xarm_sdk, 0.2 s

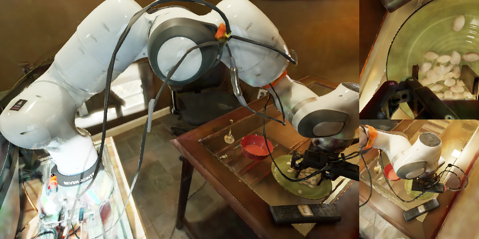R 658 -307 10, 0 0 -100, -58 82 0, 57. Camera 100 -485 577, 34 73 -59, 89 -45 -3
arm.set_servo_cartesian([658.3, -306.6, 9.8, 179.8, -0.2, -144.6])
arm.set_gripper_position(584)

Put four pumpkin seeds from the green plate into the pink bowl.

arm.set_servo_cartesian([657.6, -306.5, 9.6, 179.8, -0.2, -144.6])
arm.set_gripper_position(396)
